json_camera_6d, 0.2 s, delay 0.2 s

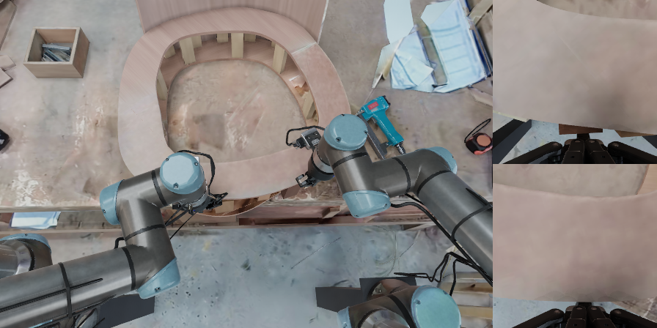R 186 49 903, -1 36 93, 89 -41 18, 0. L -125 121 880, -2 35 94, 100 -7 5, 0. Camera 999, 2 -35 -94
{"right": {"position": [0.186, 0.049, 0.903], "rotation": [-0.450, -0.834, 0.318, 0.893, -0.415, 0.175], "gripper": 0.000}, "left": {"position": [-0.125, 0.121, 0.880], "rotation": [-0.086, -0.934, 0.346, 0.996, -0.075, 0.046], "gripper": 0.000}}

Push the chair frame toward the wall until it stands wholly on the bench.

{"right": {"position": [0.185, 0.042, 0.903], "rotation": [-0.451, -0.834, 0.318, 0.893, -0.415, 0.176], "gripper": 0.000}, "left": {"position": [-0.125, 0.113, 0.880], "rotation": [-0.087, -0.935, 0.345, 0.996, -0.076, 0.044], "gripper": 0.000}}
